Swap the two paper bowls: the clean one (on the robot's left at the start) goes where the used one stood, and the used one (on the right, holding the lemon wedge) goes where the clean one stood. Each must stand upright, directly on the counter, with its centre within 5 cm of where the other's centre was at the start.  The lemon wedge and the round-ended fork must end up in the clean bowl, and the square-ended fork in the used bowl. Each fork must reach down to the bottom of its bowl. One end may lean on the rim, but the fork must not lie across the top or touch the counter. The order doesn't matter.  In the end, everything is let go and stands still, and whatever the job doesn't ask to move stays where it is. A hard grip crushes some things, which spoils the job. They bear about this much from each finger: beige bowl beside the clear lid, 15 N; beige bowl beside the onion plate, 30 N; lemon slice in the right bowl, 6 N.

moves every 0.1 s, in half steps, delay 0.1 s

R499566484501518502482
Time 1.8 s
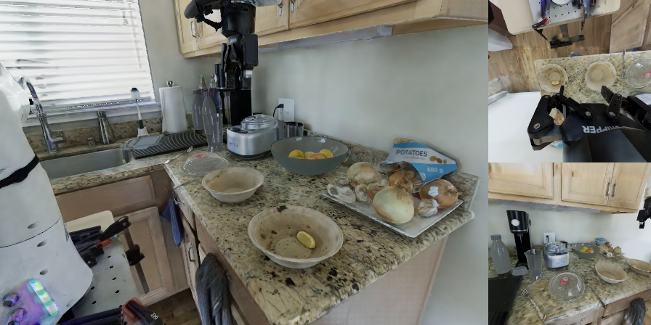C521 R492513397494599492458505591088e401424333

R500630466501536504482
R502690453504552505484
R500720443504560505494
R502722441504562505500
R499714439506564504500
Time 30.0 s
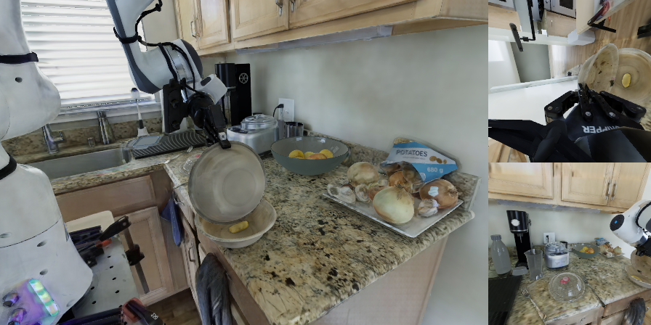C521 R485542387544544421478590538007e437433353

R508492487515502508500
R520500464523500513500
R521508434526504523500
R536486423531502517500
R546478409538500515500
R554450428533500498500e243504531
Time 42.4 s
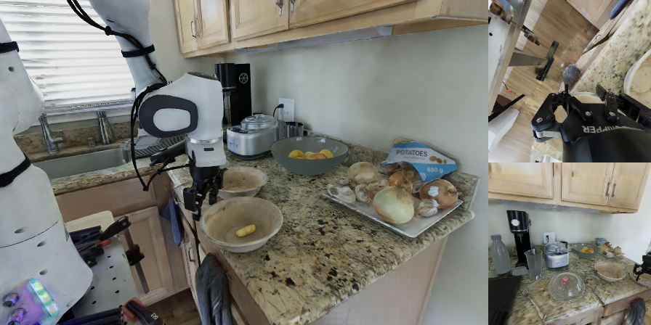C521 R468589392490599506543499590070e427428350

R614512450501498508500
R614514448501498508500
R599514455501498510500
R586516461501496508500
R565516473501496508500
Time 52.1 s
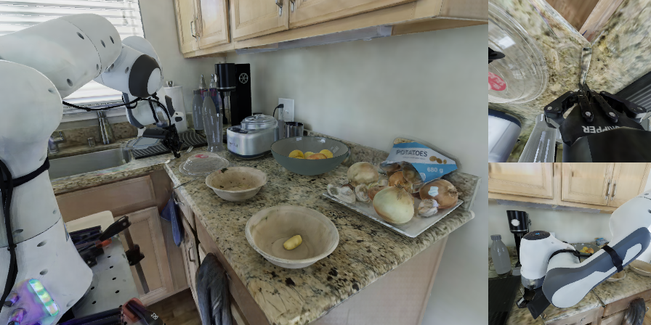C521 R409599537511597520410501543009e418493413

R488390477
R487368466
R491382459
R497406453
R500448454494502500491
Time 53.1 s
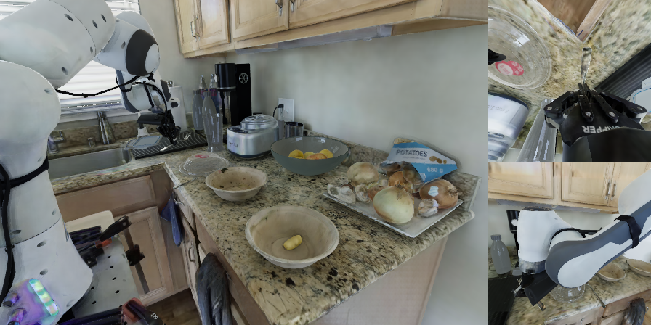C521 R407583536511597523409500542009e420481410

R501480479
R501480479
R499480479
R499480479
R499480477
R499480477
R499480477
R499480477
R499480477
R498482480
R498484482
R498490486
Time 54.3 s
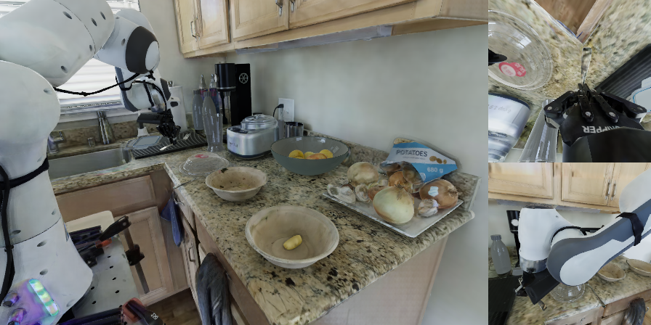C521 R407581535511597522410500543009e420480409

R498496488
R497500490
R498500492
R498500492
R498498494
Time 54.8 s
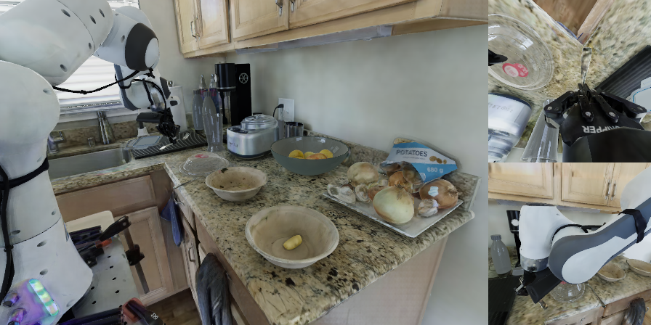C521 R407581534511597522410500543009e421477408

R498498494
R498498494
R496498495
R496498495
R531486448495500504491
R566472400489500506491
R600458356485500507491
R619448331486498509491
R621448315486494509491
R614454309486492509491
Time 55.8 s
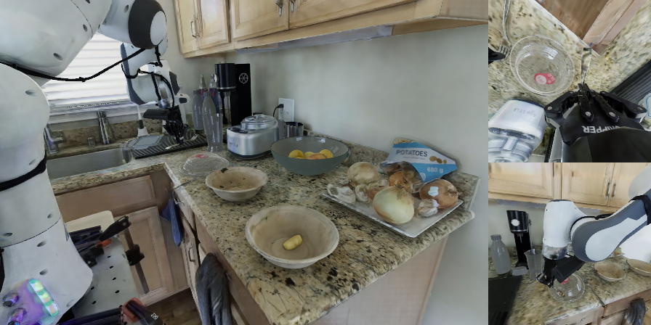C521 R422576518508599514411501546009e430465400

R604466315484492509491
R596472323484492509491
R591480334484492509491e506418401
R591482342486492509491e500428410
R593484347486492509491
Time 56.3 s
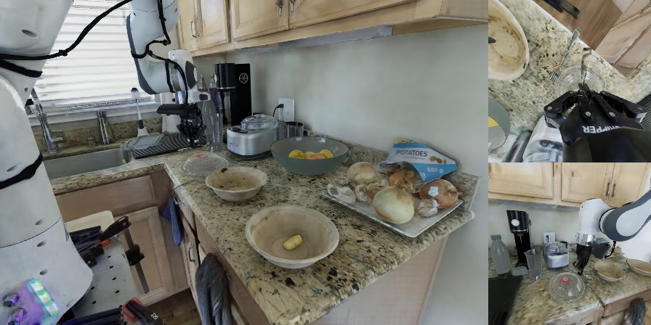C521 R444572485502600502411501545009e439448380

R594484351486494509491
R596486351484494509491
R597484353484494509491
R596484355485492511491
R595484360487492511491
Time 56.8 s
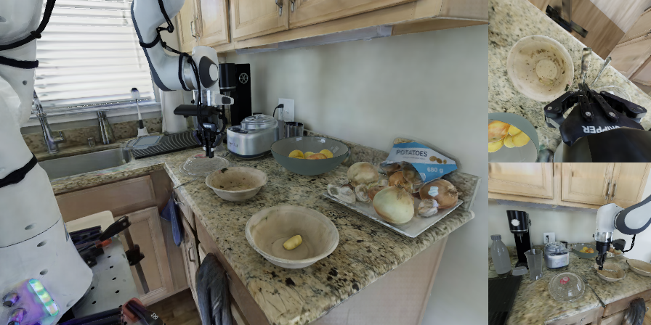C521 R464572456496599490411501545009e441440367

R590486370487492511491
R586490377486492509491
R570504404490494508491
R555520429492494507491
R529542467497494505491
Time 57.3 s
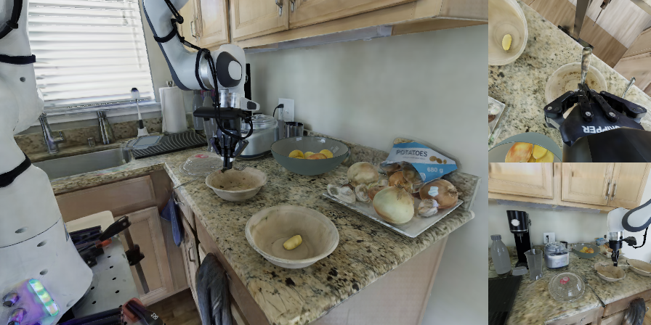C521 R481573430491598480411501545009e442437359

R512562498503492501491
R500564525506492500491
R495560542508494499491
R499548542506496498491e523528532
R506538538505496496491e518524530
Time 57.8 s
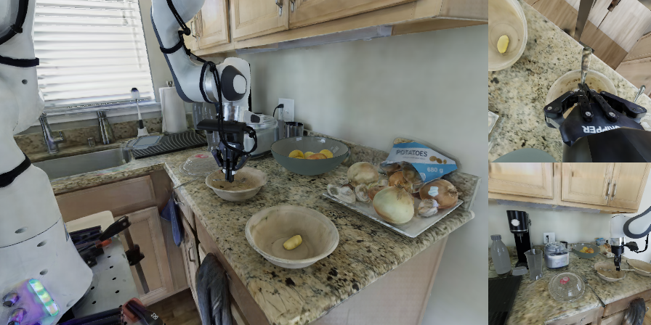C521 R481582426489597479410499543009e446439359

R513532534505498496491
R516530530505498496491
R518522530505498496491
R520518529505498496491
R518512530505498496491
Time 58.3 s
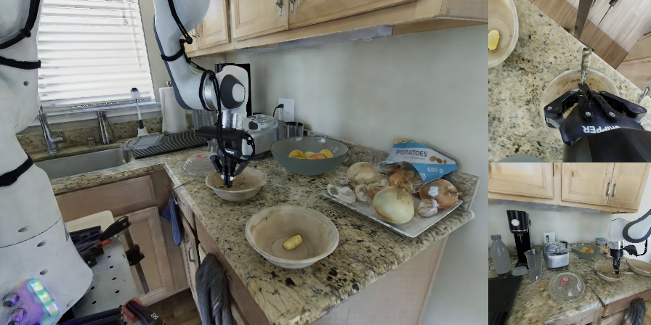C521 R480587426489597479409499542009e448441362

R518508530505498496491
R518506530505500496519
R518506530505500496519
R518506530505498496519
R518508530505498496510
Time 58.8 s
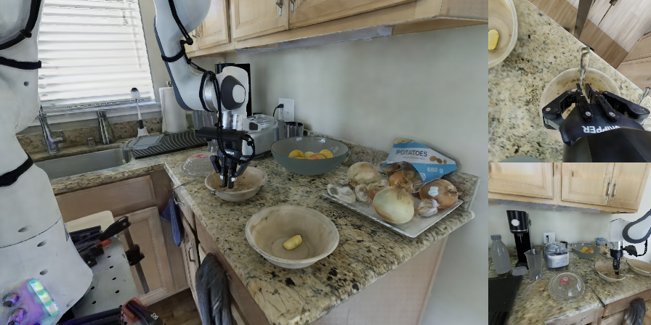C521 R480587426489597479409499543022e448442362

R518508530505498496500
R518506530505498496500
R507456527505498496500
R497404524505498496500
R476378535506504494500
R457364537508506493500
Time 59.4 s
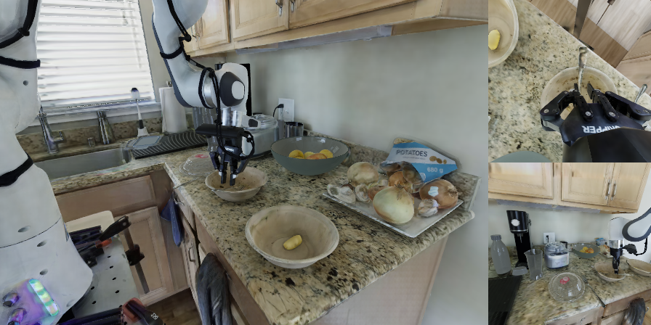C521 R479583428489597480410499544028e445440361

R428398557518520486500
R407434575525534481500
R381474600532546477500
R363498623536550474500
R361512629536550474500
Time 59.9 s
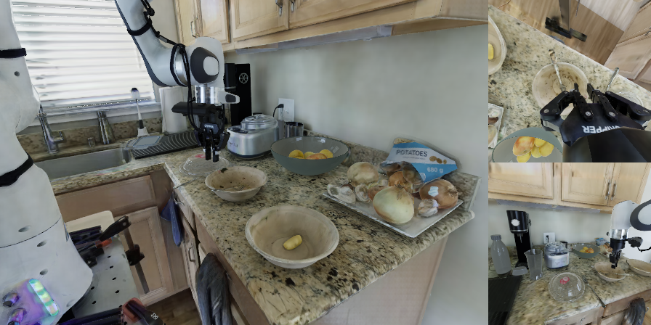C521 R464569441496600493420501559028e430431359

R367518628534548474500
R395520610530542476500
R418526596524538477500
R446524579520528485500
R463520567516520491500
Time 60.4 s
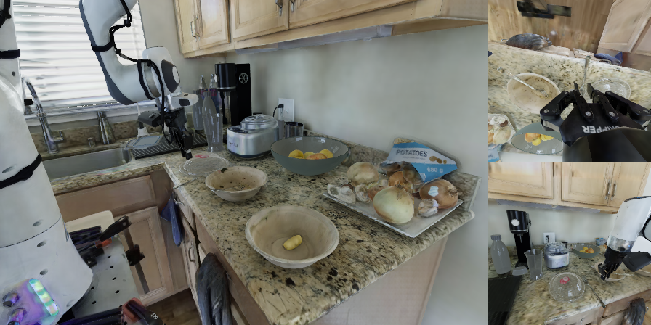C521 R441572457515599508439503580028e423432364

R491512551510508499500
R510506537505500503500
R516502530505496503500
R512502530503496503500
R506502530503494503500
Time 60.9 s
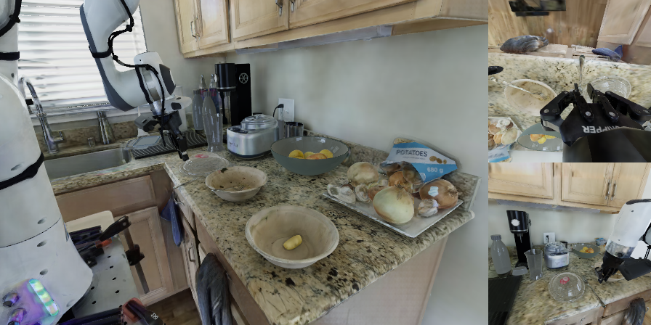C521 R439574460518598509445503584028e423433367

R504502530505494503500
R502502531505494503500
R502500531505494503500
R502500531505494503500
R502500531505494503500
R502500531505494503500
R502500531505494503500
R502502527503494503500
R502504520501494502500
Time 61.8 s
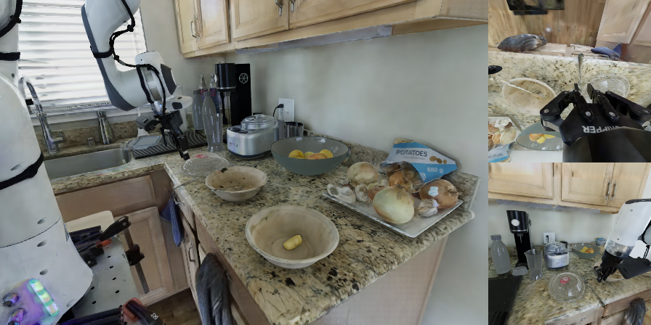C521 R440573462518598511445501583028e424433367

R502504512
R500504506
R499502504
hold
hold
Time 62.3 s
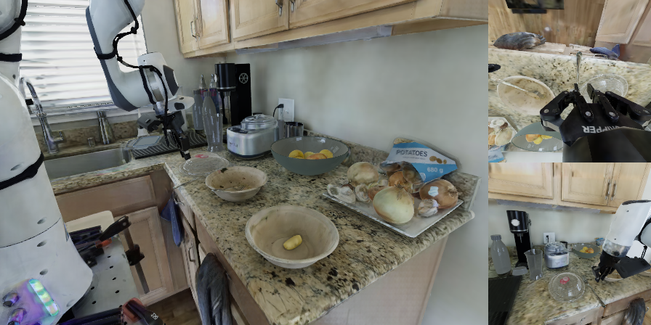C521 R440574463517598511443500582028e426435369

hold
R511548509
R522596516500500500500
R524622522
R518632524501506504500
R510606524501506504500
R504576524503506501500
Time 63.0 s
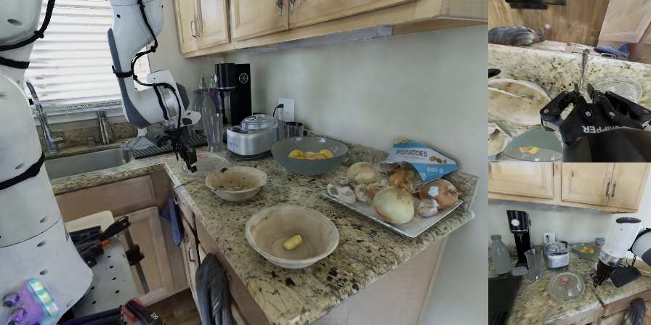C521 R444589464517598511442501581028e432442377

R501544523
R498526520
R499518517
R501520515
R499514511
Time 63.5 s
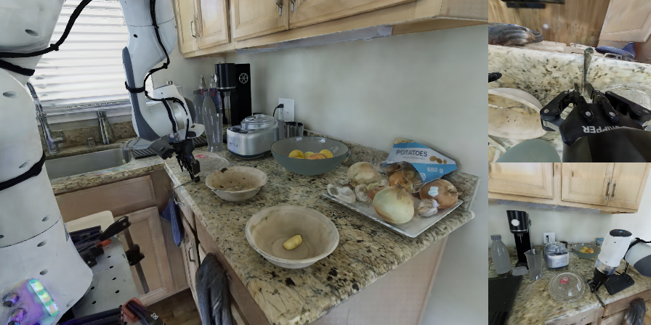C521 R445598466516598510442501582028e435449384

R499510509
R496504506
R495504504
R493504504502504499472
R495504504503504501472
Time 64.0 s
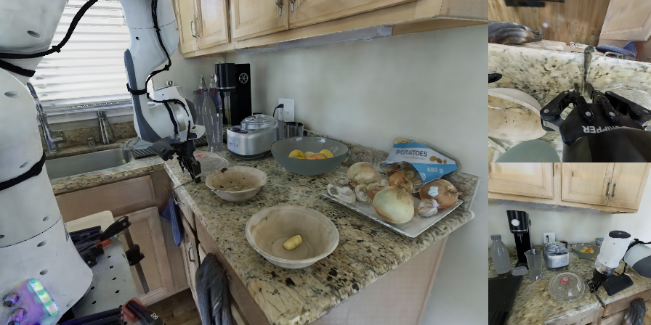C521 R446599467517598511442501582027e436450385

R493504504503504501475
R494500502503504501484
R494500502503504501493
R494500500502504499493
R494500500500504500493
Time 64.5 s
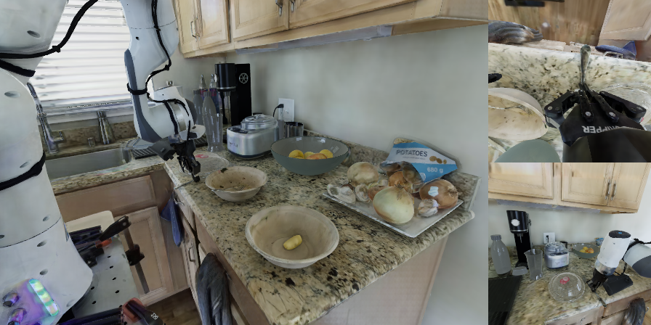C521 R446599467517598511442501582007e435449384

R494500500
R494500500
R494500500
R494500500
R486456496
R480412492
R480382485
R485364473
R495384464
R499412458496496495493
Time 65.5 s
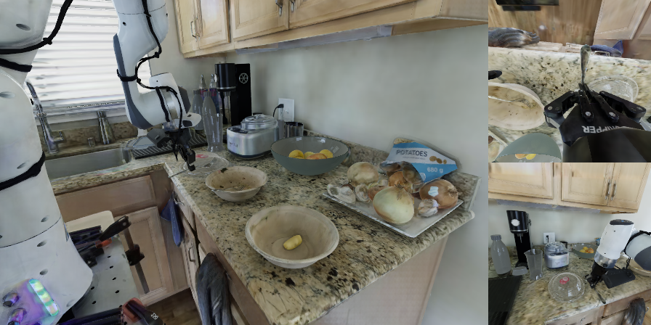C521 R442586470515598513445498583007e432444380

R504454461495496497493
R506486467495498497493
R507498470
R505500477
R506496481
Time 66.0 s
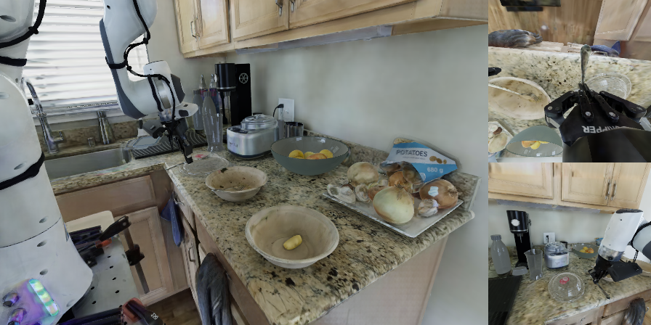C521 R441580467516598512445499583007e429438374

R508494485
R508494485
R508494485
R508494485
R508494485
R508494485
R506492487
R505492490
R502490493
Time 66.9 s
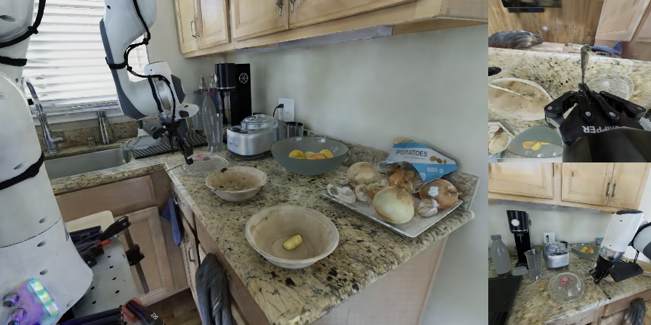C521 R442580466516598511445499583007e429438374

R501492496
R499492496
R499492496
R499492496
R499492496
R499492496
R501494497
R501498497
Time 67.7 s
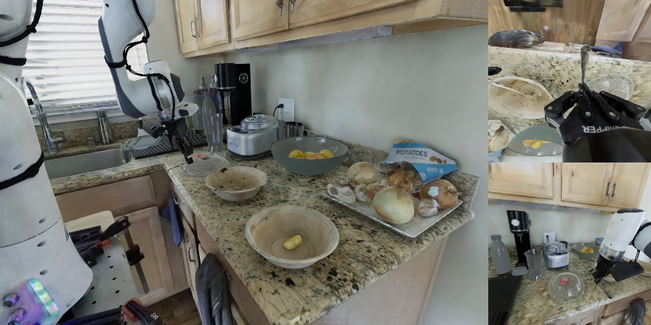C521 R442579465517598511444500583007e429438373

hold
hold
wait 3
R536478457497500505493
R575456413495502510493
R609436370494504513493
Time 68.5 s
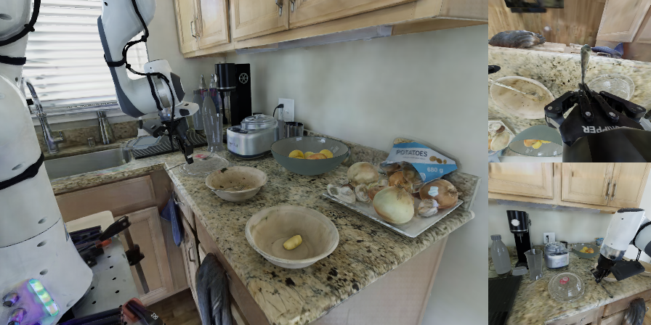C521 R444579463515598510444500583007e428436370

R631424346493506511493
R629426334490506509493
R619432331490504509493
R607446337491504511493
R600458343491504511493
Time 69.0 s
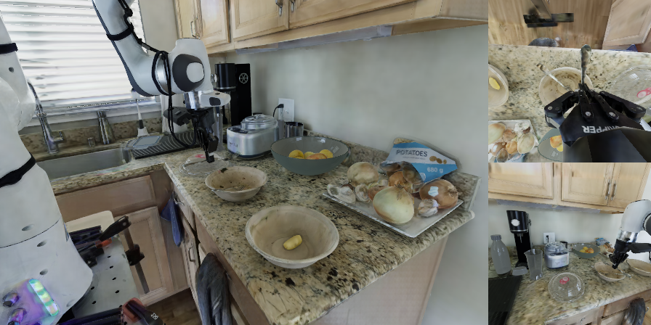C521 R468568435505600504447499585007e422428355

R600472348490506514493
R603482351491508518493
R603492353492508520493
R603498353492508520493
R600504356492508520493
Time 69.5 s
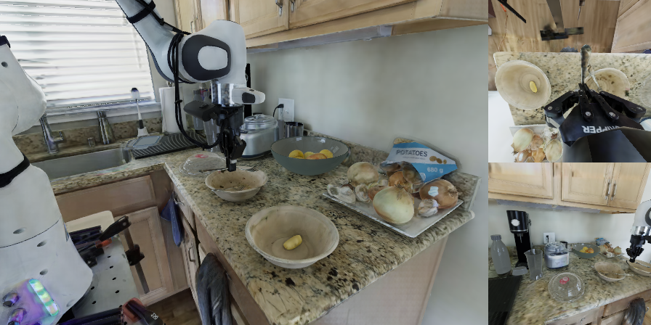C521 R487564404495600496451501587007e418426347

R599508358492508521493
R596518355492506520493
R596528349492506520493
R588538349492506520493
R581546349490506520493
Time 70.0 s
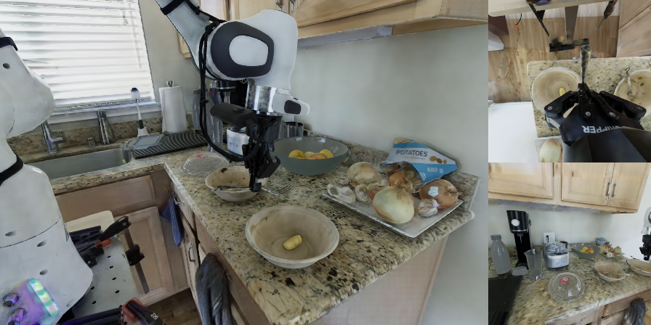C521 R501565374483598492455500589007e426427343

R570556374491504518493
R561564396492504515493
R543576444494502508493
R530586477497500503493
R520578510
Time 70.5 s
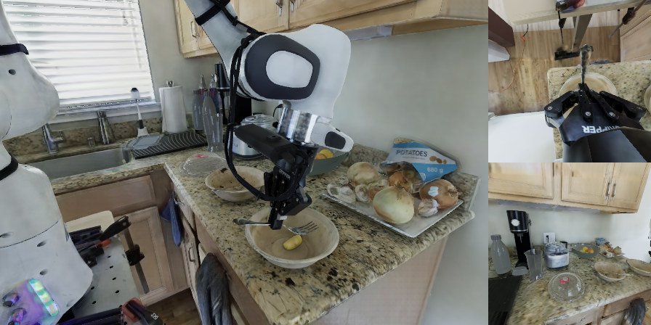C521 R509574353473596489458499591007e439431339

R517568526499498496493
R518554524498498494493
R523542518498500492493
R524538509496502493493
R522538503496504493493
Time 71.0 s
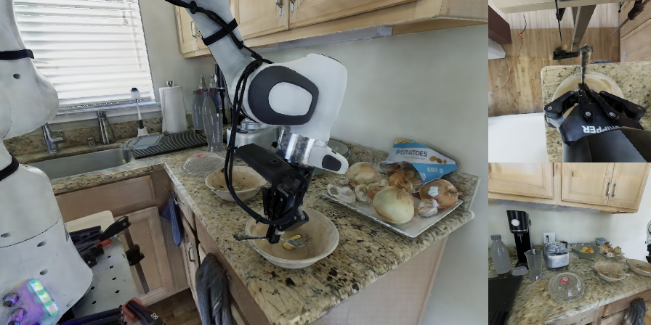C521 R508583356473596490456497590007e446434340

R521532501496504495493
R521528501496504495493
R523522501496504495493e519514513
R525518500496504493493e515512514
R526514502496504493521
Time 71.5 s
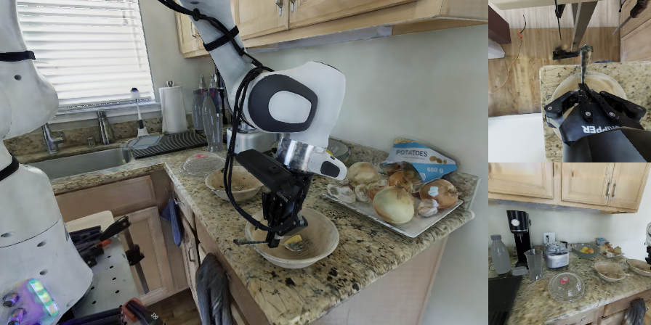C521 R508585356472596489456497590007e447435340

R525514505496504495521
R522514503498504494520
R521514501498506494511
R521514501498506494500
R521514501498506494500
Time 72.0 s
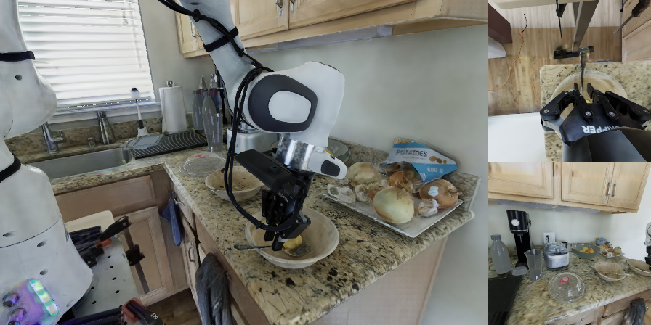C521 R508585356473596489455498589028e447435341

R519466500498506494500
R515420499498506494500
R499382490497504497540
R479356482497504499540
R460366473497502499540
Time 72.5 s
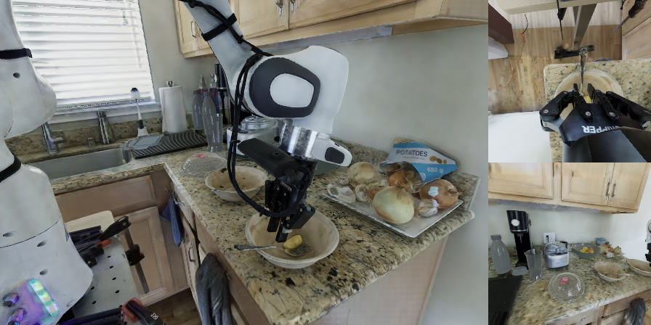C521 R510577355474596489457499590035e442433340

R446388465499500498540
R446422465500500500540
R455448471502500499531
R473478481503500501522
R487498492503500501513
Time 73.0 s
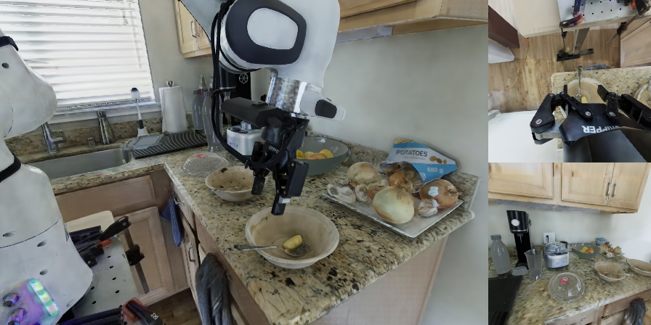C521 R504559351476596488457501590080e425426339

R494506496
R499508496
R501506497
R501504497
R503504497
R503504497
R503504497
R503504497
R503504497
R503504497
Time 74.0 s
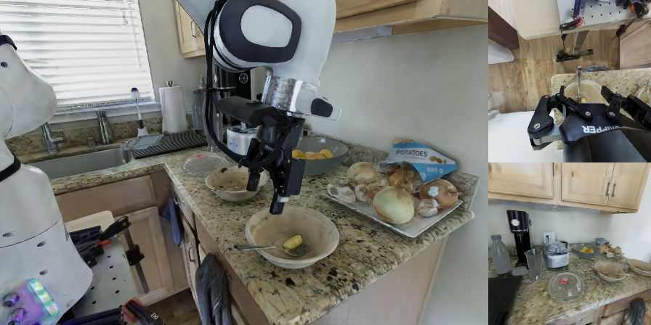C521 R502559350475596488457500590088e423426339

R502504499
R503504501
R503502501
R504502501
R504500501
R505500503
R505500503
R505500503
R505500503
R505500503
R505500503
R505500503
R505500503
R503502501
R503502501
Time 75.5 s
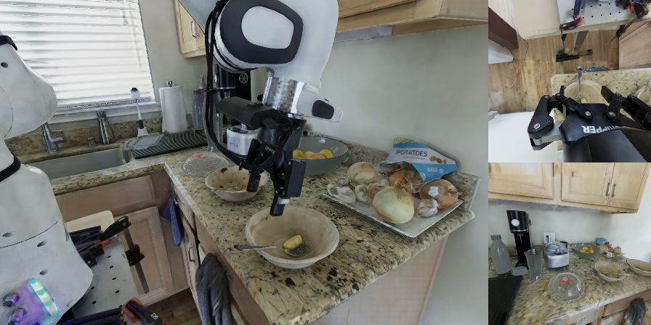C521 R503560350475596489457499590088e424426339

hold
hold
hold
hold
hold
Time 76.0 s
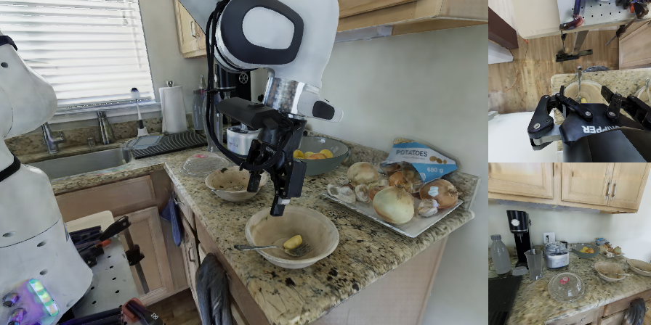C521 R503560350475596489457499590088e424426339

hold
hold
hold
hold
hold
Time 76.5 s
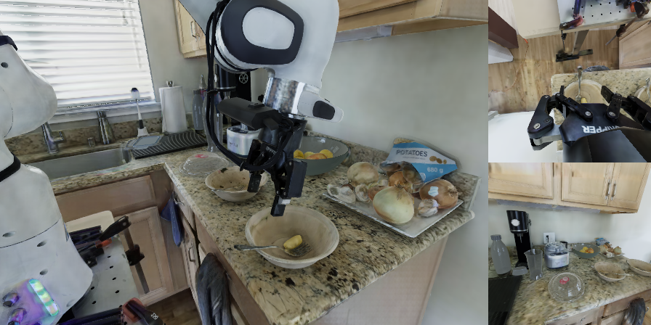C521 R503560350475596489457499590088e424426339

hold
hold
hold
hold
hold
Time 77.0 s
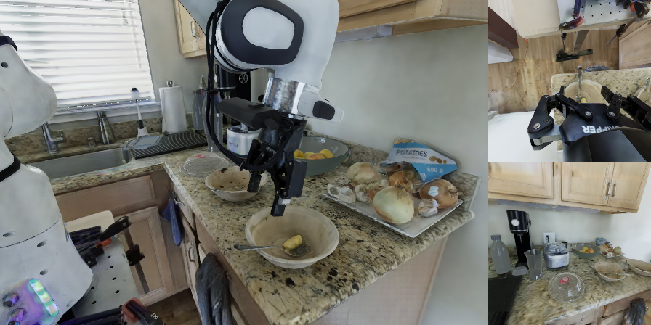C521 R503560350475596489457499590088e424426339

done
